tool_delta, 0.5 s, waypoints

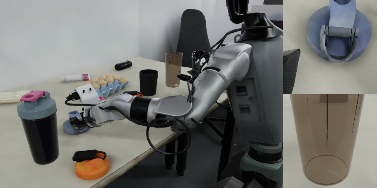R 203 339 1087, -72 0 70, 70 0 72, 82. L -176 345 656, -54 47 70, 79 -2 62, 69. Camera 411, 0 37 93, 100 0 0

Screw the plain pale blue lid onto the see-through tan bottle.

R484497568501499501501 L506502564493505504499
